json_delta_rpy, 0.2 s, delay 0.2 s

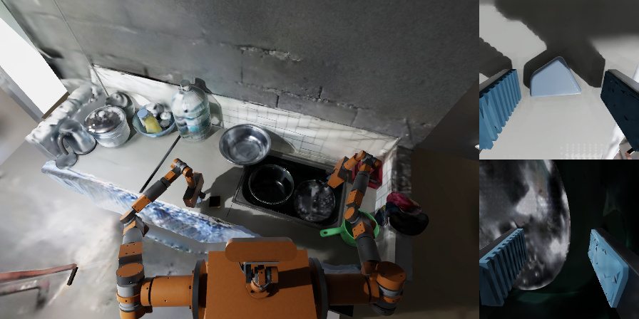R 612 -434 164, 3 31 -95, 85 -50 -13, 48. L 511 287 169, -2 0 -100, -97 26 1, 61. Camera -116 37 1493, 56 1 -83, -1 -100 -2

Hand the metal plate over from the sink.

{"right": {"position": {"x": 0.2, "y": 5.7, "z": -16.8}, "grip": 0.44}, "left": {"position": {"x": -0.2, "y": 0.3, "z": 21.3}}}
